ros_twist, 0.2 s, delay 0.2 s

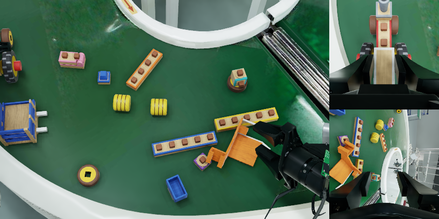R 371 -99 196, 56 70 -44, 36 28 89, 52. L 484 554 151, 50 22 -84, 33 -94 -6, 31. Camera 10 22 1019, 42 9 -90, 20 -98 0

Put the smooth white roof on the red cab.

right_twist: {linear: {x: 0.000, y: 0.000, z: 0.000}, angular: {x: 0.00, y: 0.00, z: 0.00}}
right_gripper: {position: 0.052}
left_twist: {linear: {x: -0.001, y: 0.000, z: -0.003}, angular: {x: -0.02, y: 0.00, z: 0.00}}
left_gripper: {position: 0.000}
